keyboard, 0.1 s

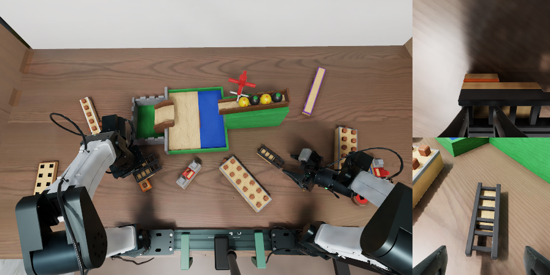R 264 749 178, -71 50 49, 56 0 83, 57. L -256 759 170, -2 100 -1, 85 2 52, 19. Camera 806, -2 94 34, 100 2 0

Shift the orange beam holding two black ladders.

L> x14
